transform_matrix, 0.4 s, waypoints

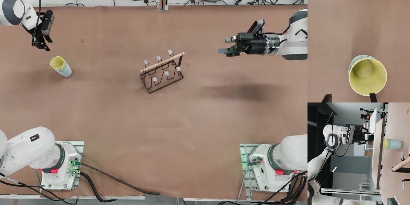R 453 -248 321, 0 100 0, 7 0 -100, 85. L 536 584 230, -9 0 -100, -100 0 9, 44. Camera -45 25 1040, 32 3 -95, 0 -100 -3
right matrix: 0.997 0.073 -0.004 0.453 0.004 -0.002 1.000 -0.248 0.073 -0.997 -0.003 0.321; gripper: 0.085
left matrix: -0.004 -0.996 -0.092 0.536 -1.000 0.004 -0.002 0.584 0.002 0.092 -0.996 0.230; gripper: 0.044

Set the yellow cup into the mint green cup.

right matrix: 0.997 0.072 -0.004 0.453 0.004 -0.003 1.000 -0.248 0.072 -0.997 -0.003 0.321
left matrix: -0.001 -0.996 -0.090 0.534 -1.000 0.001 0.002 0.585 -0.002 0.090 -0.996 0.231
